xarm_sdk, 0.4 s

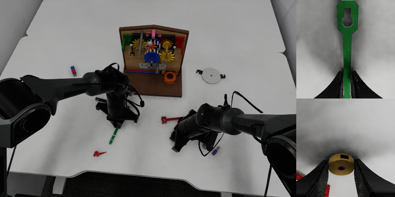R 280 -111 15, 13 31 -94, -93 37 0, 30. L 298 91 14, -18 5 -98, -24 -97 0, 7. Camera 16 -43 702, 50 5 -87, 10 -99 0
right.set_servo_cartesian([279.9, -111.3, 15.5, -180.0, 19.8, -111.8])
right.set_gripper_position(254)
left.set_servo_cartesian([298.2, 91.1, 14.3, -179.8, 10.4, -14.1])
left.set_gripper_position(62)

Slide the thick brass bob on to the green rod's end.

right.set_servo_cartesian([280.5, -108.0, 36.1, -179.6, 20.3, -110.2])
right.set_gripper_position(0)
left.set_servo_cartesian([307.5, 93.8, 29.9, -179.9, 10.3, -13.3])
left.set_gripper_position(0)
